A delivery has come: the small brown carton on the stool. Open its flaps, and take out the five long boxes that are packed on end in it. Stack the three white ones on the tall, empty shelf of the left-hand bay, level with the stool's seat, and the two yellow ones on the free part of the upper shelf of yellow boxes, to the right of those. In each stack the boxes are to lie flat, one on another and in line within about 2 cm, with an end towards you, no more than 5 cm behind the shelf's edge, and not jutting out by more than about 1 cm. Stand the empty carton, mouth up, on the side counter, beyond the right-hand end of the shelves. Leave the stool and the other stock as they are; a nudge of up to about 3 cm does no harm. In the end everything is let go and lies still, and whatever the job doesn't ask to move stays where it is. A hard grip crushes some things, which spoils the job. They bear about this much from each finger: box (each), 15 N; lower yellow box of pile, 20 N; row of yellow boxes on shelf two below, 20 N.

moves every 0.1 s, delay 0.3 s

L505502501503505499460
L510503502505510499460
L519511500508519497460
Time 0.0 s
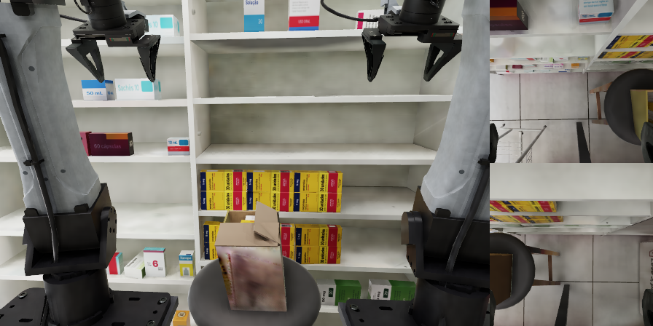C515 R570496386500590544600502496098 L444494392502589546600500494098

L526515498510526496460
L533522495511531494460
L536524495512534494476
L539527495512536493491
L540528494513538493500
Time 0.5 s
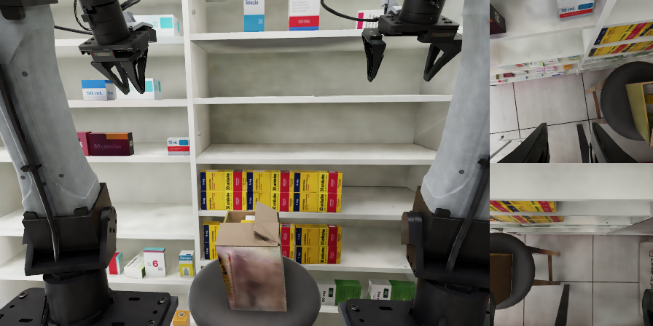C515 R570496386500590544600502496098 L448501390512587547598498479023

L541527494513538493500
L540527494514538493500
L540528494513537492500
L541531494512537491500
L541531493511537491500
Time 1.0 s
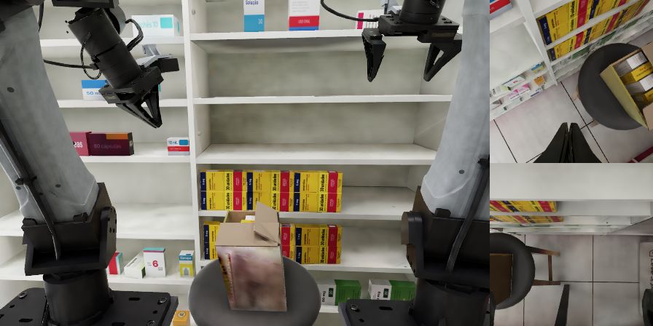C515 R570496386500590544600502496098 L460516385536583543582494443003

L540532492511537490500
L540531491511536490500
L539531489512536490500
L539530490512535489500
L538530492512533489500
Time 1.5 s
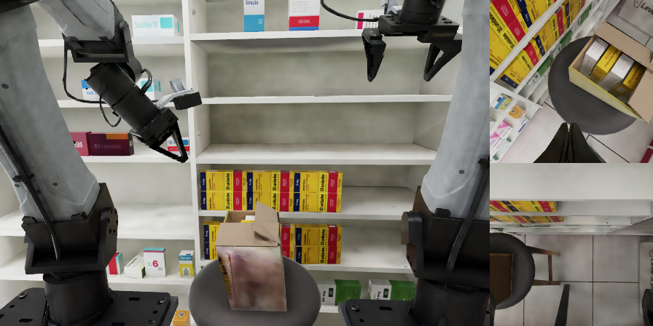C515 R570496386500590544600502496098 L473533382557577528550494414003

L539531493509527490500
L541530493507522491500
L533521492503513493500
L525513492500507494500
L515503496500502495500
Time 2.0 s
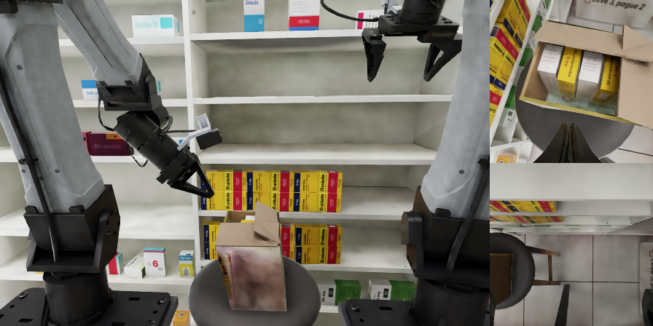C515 R570496386500590544600502496098 L485549377570571507513497401003

L510499496498501495500
L507498495497500495500
L506498494496501496500
L505498492496501496500
L505498492496501496500
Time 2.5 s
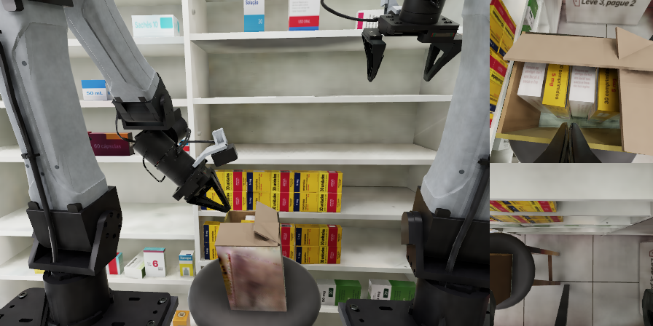C515 R570496386500590544600502496098 L492554377571570504505502400003

L505498492496501496500
L503499494497501497500
L502499496
L501500497
L500501498
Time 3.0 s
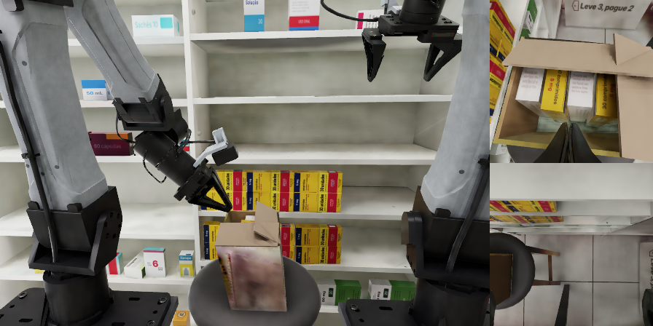C515 R570496386500590544600502496098 L493554376573568503505500400003

L499501498
hold
hold
hold
hold
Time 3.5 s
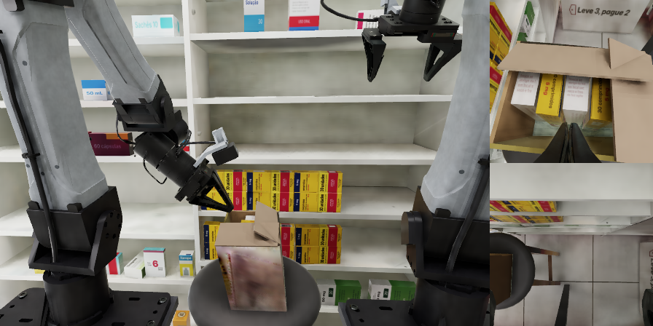C515 R570496386500590544600502496098 L493554375574567502504499400003

hold
L505505503501499501500
L510509506502498500500
L518515505
L522519507502497501500
L522515508503497501500
L520510510504496501500
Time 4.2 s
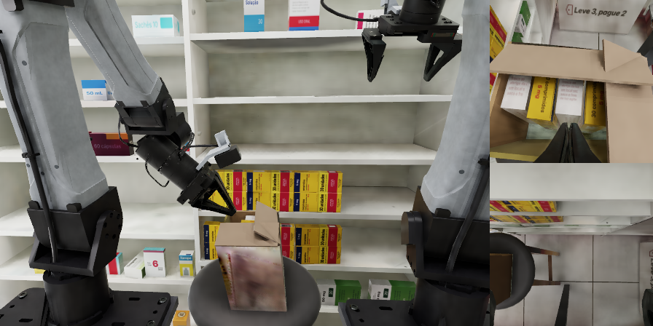C515 R570496386500590544600502496098 L495556374575567500503497400003

L516504512504496501500
L513503511504496502500
L510493513505496501500
L509482515506496501500
L511476515506497500500
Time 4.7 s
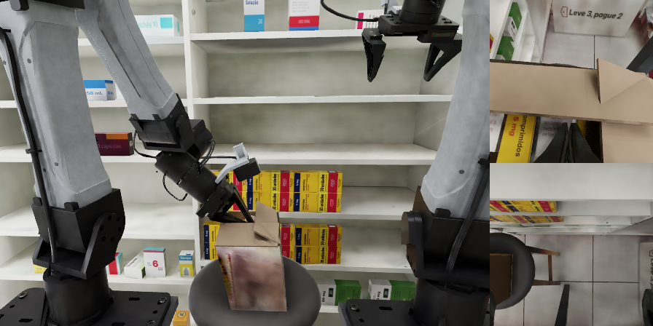C515 R570496386500590544600502496098 L504560371575566498502495400003

L515471516507497500500
L522470516507497499500
L528472515507496499500
L534482514506496500500
L539490515506495500500
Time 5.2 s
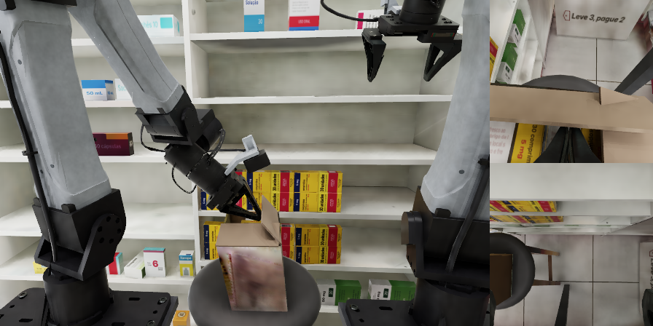C515 R570496386500590544600502496098 L508556372575566500503496400003

L537501516505495499500
L534510516505495499500
L525511516505495499500
L520508514506496499500
L512492513506496499500
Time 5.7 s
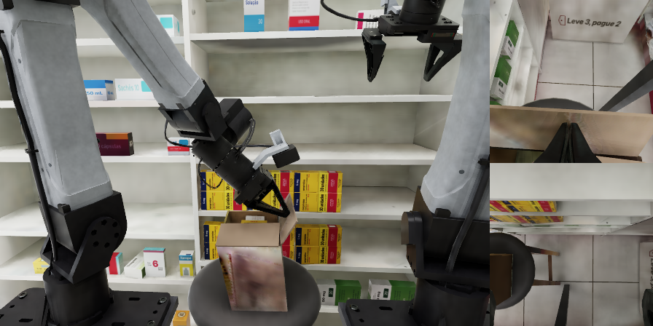C515 R570496386500590544600502496098 L520555370574567497501494400003

L507478511506497499500
L497464508503500501500
L490452506501503502500
L477462504493507506500
L462481498485511510500
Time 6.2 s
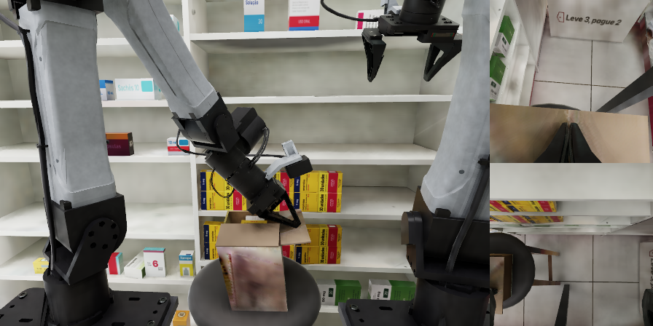C515 R570496386500590544600502496098 L524558370573569496502492400003

L452496492478513514500
L448500485475515516500
L447497485476517515500
L446492487477517515500
L453501489480515513500
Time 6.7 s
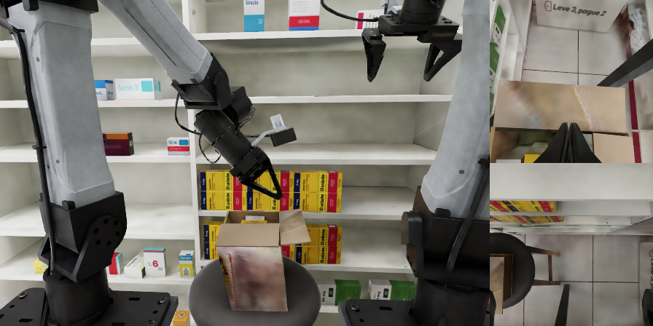C515 R570496386500590544600502496098 L514547374566574483497480402003

L460511489482514512500
L473519487488510509500
L483522490493507506500
L489514494498504504500
L492509497499503503500
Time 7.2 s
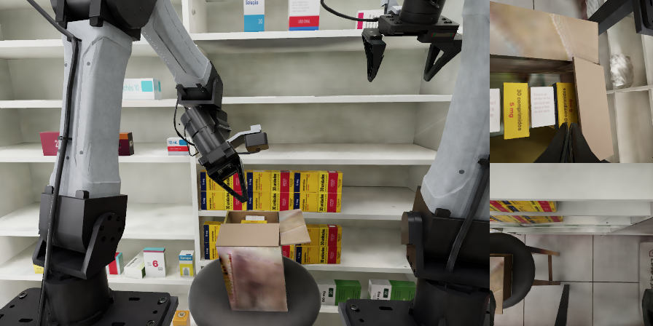C515 R570496386500590544600502496098 L499550373551574456489454412003

L493505500501502503500
L493505501501502503500
L494504501501502503500
L494504501501502503500
L495503501
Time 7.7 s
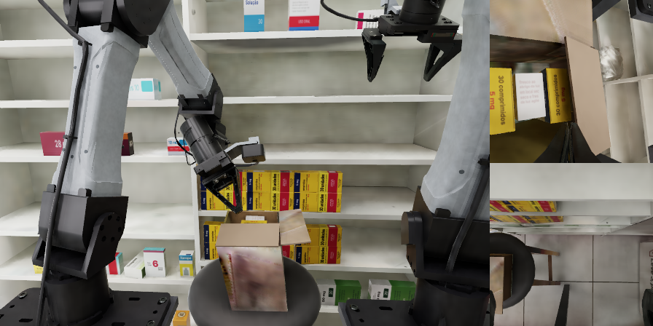C515 R570496386500590544600502496098 L497553371548573451487450414003

L496502501
L497501500
hold
hold
hold
